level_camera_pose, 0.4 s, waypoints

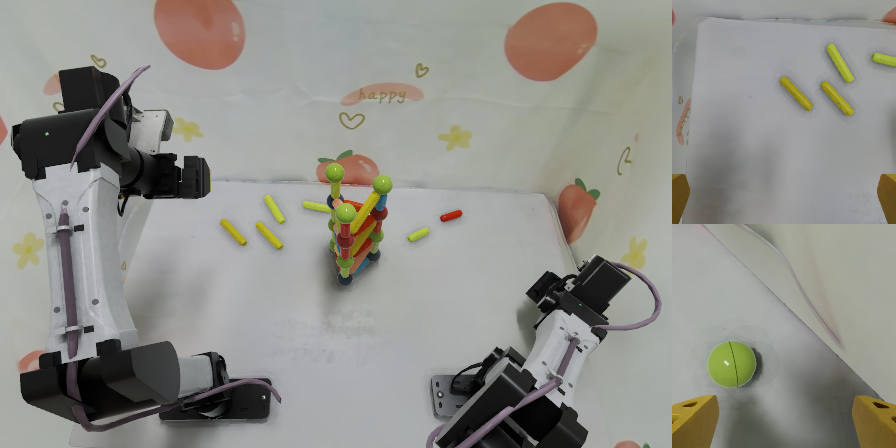R 436 769 288, 44 80 41, 68 1 -74, 69. L -277 521 398, 1 89 46, 100 -2 1, 94. Camera 829, -1 85 52, 100 1 0
R609692322544580541568501426069 L431630349501589546600498501094

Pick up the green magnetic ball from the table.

R606700331545581537565498424069
